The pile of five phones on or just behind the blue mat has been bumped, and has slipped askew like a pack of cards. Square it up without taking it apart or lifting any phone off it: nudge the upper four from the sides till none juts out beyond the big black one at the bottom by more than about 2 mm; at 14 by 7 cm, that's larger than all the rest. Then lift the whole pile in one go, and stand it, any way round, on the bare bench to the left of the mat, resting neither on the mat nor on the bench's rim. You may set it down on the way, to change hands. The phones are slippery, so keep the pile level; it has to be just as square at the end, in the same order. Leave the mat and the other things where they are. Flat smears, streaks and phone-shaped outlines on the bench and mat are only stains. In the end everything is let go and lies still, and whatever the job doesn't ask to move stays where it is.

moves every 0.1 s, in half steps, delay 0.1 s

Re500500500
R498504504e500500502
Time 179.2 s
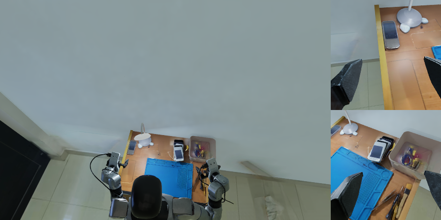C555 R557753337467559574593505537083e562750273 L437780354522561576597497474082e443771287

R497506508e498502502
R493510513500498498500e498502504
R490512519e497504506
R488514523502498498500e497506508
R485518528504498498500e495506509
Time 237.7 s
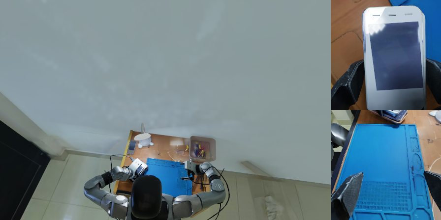C555 R528783335419558507509501600081e567731295 L459801339526589537581500441071e414740300

L482480518507474493490
L485482516505478493490
L485482516506480495490
L489486515506482495490
L491488515508484495490
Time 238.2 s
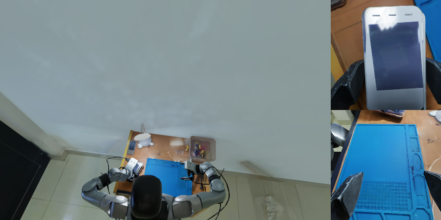C555 R528783335419558507509501600081e567731295 L454801340520589541589500455071e412739297

L495494513506490495490
L495496515506492497490
L499502514506496497490
L503506512506498497490
L505508512506500497490
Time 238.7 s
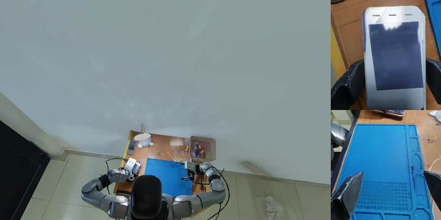C555 R528783335419558507509501600081e567731295 L452803340518589542592501460071e412740297

L505506512506500495490
L503502512506500495490
L503502512506500497490
L505502512506500497490
L505504510
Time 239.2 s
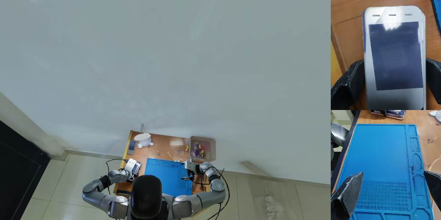C555 R528783335419558507509501600081e567731295 L453806341519588543592500460071e413742296

L503502506
L500502504
hold
hold
hold
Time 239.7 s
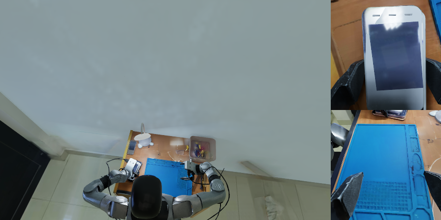C555 R528783335419558507509501600081e567731295 L453806342520587544591499460071e413743297

hold
L500500500500500500514
L500500500500500500511
L500500498500500500509
L502500496
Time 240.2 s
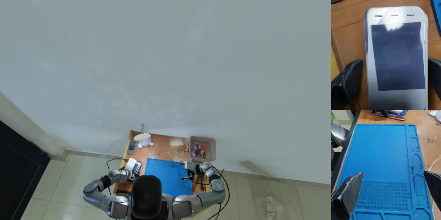C555 R528783335419558507509501600081e567731295 L453806342519587545592500460081e413743297

hold
hold
hold
L500486498
L500474498
L499448494
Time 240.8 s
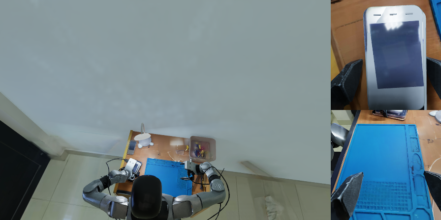C555 R528783335419558507509501600081e567731295 L453805341520587544591500459081e412740296

L499426494
L496418480
L495420466
L495440466
L499454474
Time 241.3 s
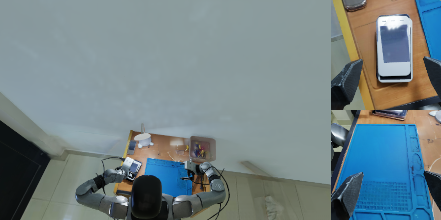C555 R528783335419558507509501600081e567731295 L450789337519588545592501460081e409731293

L503476488
L503490494
L504498500
hold
hold
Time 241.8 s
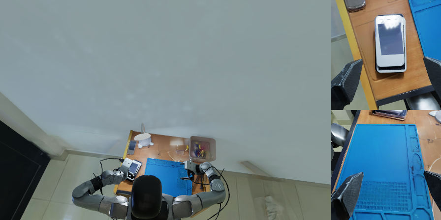C555 R528783335419558507509501600081e567731295 L450786335520587545591500459081e408727291

hold
hold
hold
hold
hold
hold
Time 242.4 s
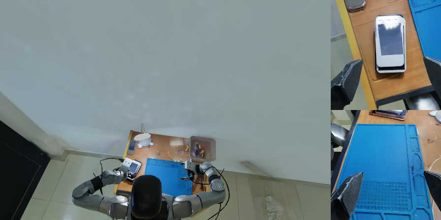C555 R528783335419558507509501600081e567731295 L450786335520587545591500460081e408727291

hold
hold
hold
hold
hold
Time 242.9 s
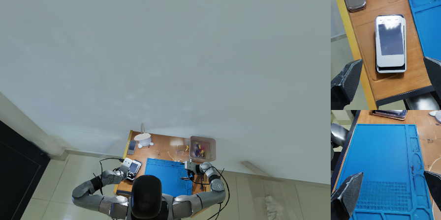C555 R528783335419558507509501600081e567731295 L450786335520587545592500460081e408727291

done
